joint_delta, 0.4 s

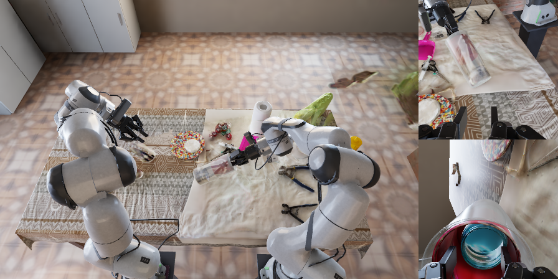R joints -35 37 38 -120 47 117 -51, 483 -68 118, -26 87 -41, 12 -39 -91, 53. L joints -13 13 39 -104 -40 78 139, 492 322 325, -23 -70 -67, -95 31 0, 31. Camera -153 -9 1253, 57 3 -82, 3 -100 -2

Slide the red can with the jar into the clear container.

R506499496501495501503522 L500500500500500500500499
